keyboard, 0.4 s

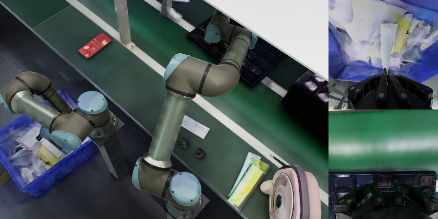R 269 1388 1079, 0 100 -1, -68 0 73, 48. L -742 1859 815, -44 82 35, -62 0 -78, 2. Camera 1418, 0 89 46, 100 0 0

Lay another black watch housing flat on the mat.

R> a9 r39 s9 x21 L> d19 f43 w20 z40
